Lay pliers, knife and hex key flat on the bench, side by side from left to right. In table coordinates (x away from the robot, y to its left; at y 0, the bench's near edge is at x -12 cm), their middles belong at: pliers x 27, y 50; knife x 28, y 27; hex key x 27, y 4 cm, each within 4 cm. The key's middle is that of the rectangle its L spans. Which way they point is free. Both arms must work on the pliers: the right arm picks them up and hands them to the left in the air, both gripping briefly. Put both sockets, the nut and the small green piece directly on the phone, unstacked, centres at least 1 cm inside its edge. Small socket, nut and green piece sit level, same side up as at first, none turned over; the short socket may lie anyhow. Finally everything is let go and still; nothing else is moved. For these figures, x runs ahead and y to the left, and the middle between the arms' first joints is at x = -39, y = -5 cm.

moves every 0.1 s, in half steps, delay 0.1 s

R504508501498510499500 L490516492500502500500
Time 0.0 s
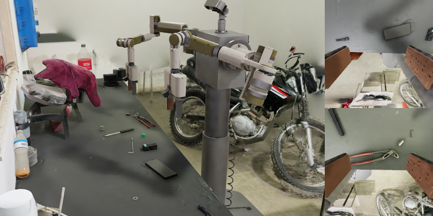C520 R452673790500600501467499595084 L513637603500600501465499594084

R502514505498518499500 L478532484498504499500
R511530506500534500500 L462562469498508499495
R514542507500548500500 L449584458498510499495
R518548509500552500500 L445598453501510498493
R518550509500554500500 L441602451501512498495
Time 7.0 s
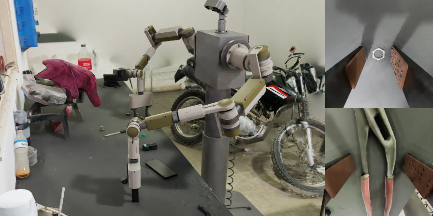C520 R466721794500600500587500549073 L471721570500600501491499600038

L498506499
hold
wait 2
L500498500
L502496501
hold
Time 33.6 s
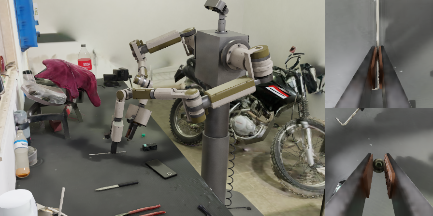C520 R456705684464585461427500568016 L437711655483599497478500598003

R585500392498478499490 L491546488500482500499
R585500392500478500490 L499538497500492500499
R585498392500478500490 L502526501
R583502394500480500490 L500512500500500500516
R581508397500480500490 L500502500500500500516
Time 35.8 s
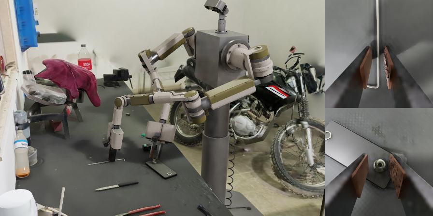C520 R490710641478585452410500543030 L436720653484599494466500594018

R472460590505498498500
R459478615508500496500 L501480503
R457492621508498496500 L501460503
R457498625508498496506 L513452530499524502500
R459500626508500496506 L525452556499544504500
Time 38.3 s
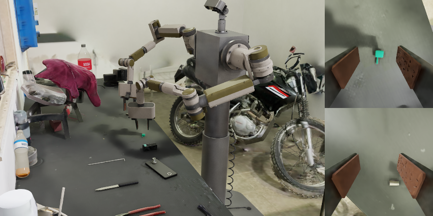C520 R445705795495598483405501531056 L473709729502594534600500493057

R475516580505502498500
R488524545
R497516520
R502504505
hold
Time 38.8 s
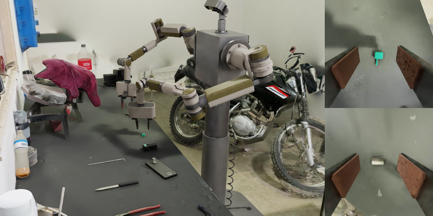C520 R441709810496599486405501531056 L473708730502594534600500492057

hold
L502512501500506500490
L502526501500512500490
L501542503498512499487
L501550503498510499490
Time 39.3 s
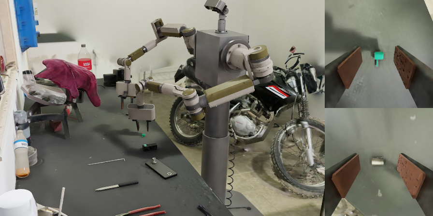C520 R441709810496599486405501532056 L473712730504594534599500486046

L503538503501504498495
L504524501
L502510501500500500461
L499504502500500500461
L500502500500500500482
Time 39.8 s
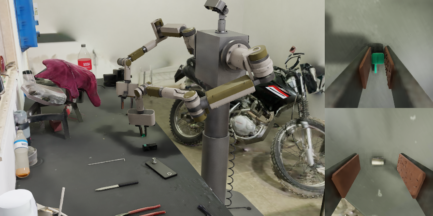C520 R441709810496599486405501532056 L474719730506594533599499483018

L500500500500500500484
L500500500500500500484
L500500500500500500484
R502514501502496501495 L500482500
R506528502502494501495 L500462500
R508542503500494500492 L499442497
R506552502500496500493 L499428491
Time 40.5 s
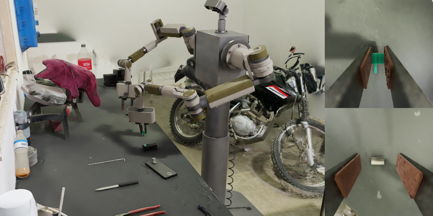C520 R441712811496599486404500529050 L474714731506594533598499483017

R506540502 L511446446499488502490
R504524501 L522468402499478502490
R502512501501500498460 L526488373500476500490
R500506500501500498460 L527496372500474500490
R498502499500500500475 L529500370500474500490
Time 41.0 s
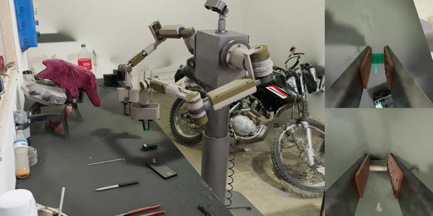C520 R442720811496599486404500528025 L479704711501594534600499498017

R500500500500500500477 L532502369500474500490
R502500501500500500477 L532502369500472500490
R500500500500500500477 L531502371500472500490
L531502371498474499490
L532502369498474499490
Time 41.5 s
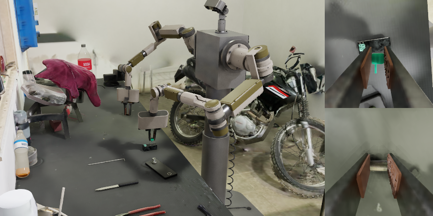C520 R442720811496599486404500528024 L487704679493594533598500522017

L531502371500472500490
L533502372500472500490
L533502372500472500490
L533504372500472500490
L530518379498474499490
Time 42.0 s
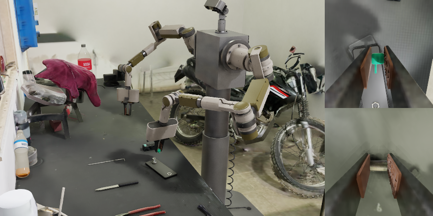C520 R442720811496599486404500528024 L496704646485594531589500545017

L529530389498476499490
L518544432500486500490
L510554467
L505542491
L503528497
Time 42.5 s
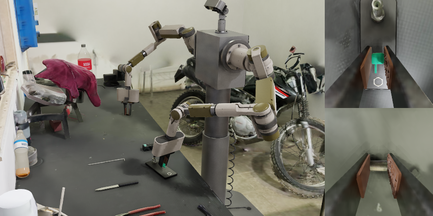C520 R442720811496599486404500528024 L500714628481594528582500557017

L502514501
L502504501
hold
hold
R500482500 L500500500500498500516
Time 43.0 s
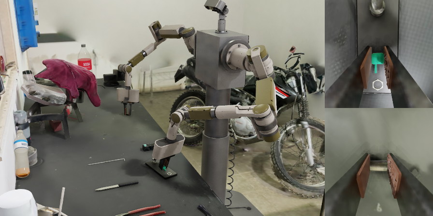C520 R442720811496599486404500528024 L501716627481594528582500557017

R502464501 L500500500500498500516
R499440497 L500498500500500500508
R498426499
R511442453495496502490 L499482497
R523462406492492504490 L498466495
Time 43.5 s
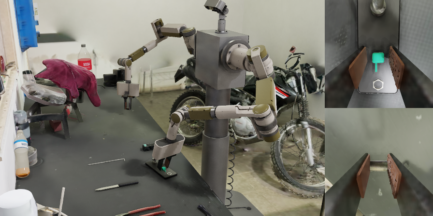C520 R443708809497599486404501527024 L501716628481594528582500557033

R534480382490488503490 L489454460500500500504
R536490377490486503490 L483448428
R538496376491486501490 L476452402499498502509
R539498374491486501490 L474460395500498500507
R539498374491486501490 L474464389500498500509
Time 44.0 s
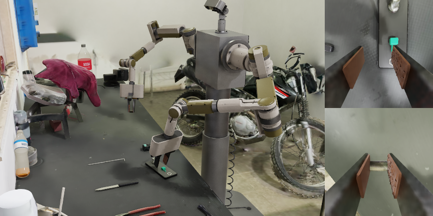C520 R452704780497597478402501517024 L497704613481594528583500556042

R539498374489488500490 L471466390500498500507
R541500372489488500490 L476470396500498500508
R541500374491486501490 L475472404499498502506
R539498374491486501490 L481478427
R539498372489486500490 L488484451
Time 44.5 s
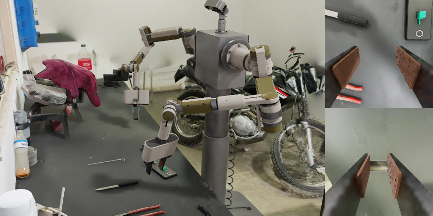C520 R461703747499595469400500506024 L491697586480594528582500557055

R541498372489486500490 L495492479
R541498374489488500490 L498498495
R541498374490488499490
R543498375492486499490
R543498373492486499490
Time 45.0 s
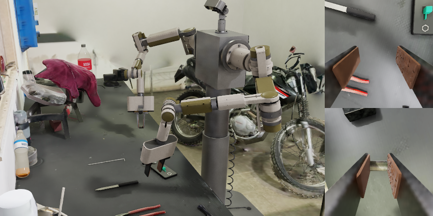C520 R471703714502592461400500494024 L490696581480594528582500558055

R543498373490488499490
R541498374490488499490
R541498374490486499490
R543498373490486499490
R544500376490488499490
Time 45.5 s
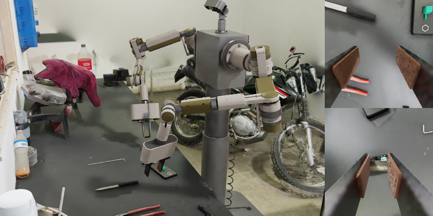C520 R481702681508588453401500483024 L490696581480594528582500558055

R544498376491488497490
R543498375492488497490
R543500375492488497490
R547502374491488497490
R543518386491490497490
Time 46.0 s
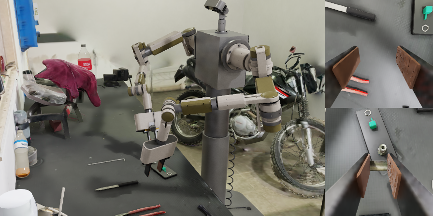C520 R491703649515584447404500472024 L490696581480594528582500558055

R538532399492490497490
R526544439497494497490
R516552474
R509542493
R503528499
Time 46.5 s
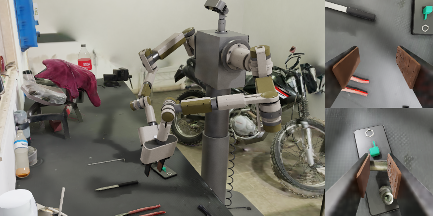C520 R497712632520581445406501467024 L490696581480594528582500558055

R500512500
hold
hold
hold
R502500501500500500516
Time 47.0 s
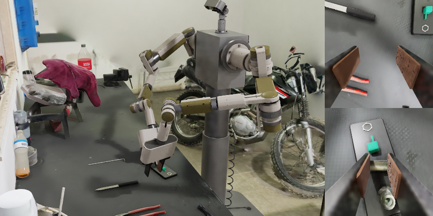C520 R497715632520581445406501467024 L490696581480594528582500558055

R500500500500500500516
R498498499500500500510
hold
R499482502
R502464501
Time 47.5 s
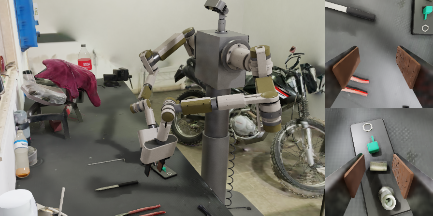C520 R497714631520581445406501467040 L490696581480594528582500558055

R498434499499500502508
R498414499499500502508
R496428501499500502513
R496448499500500500511
R496474499
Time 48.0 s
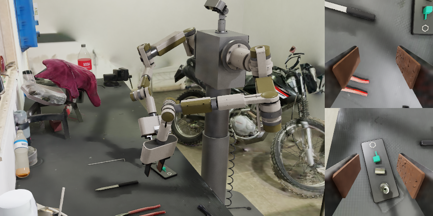C520 R498698631520581445406500467056 L490696581480594528582500558055

R498490499
hold
hold
hold
hold
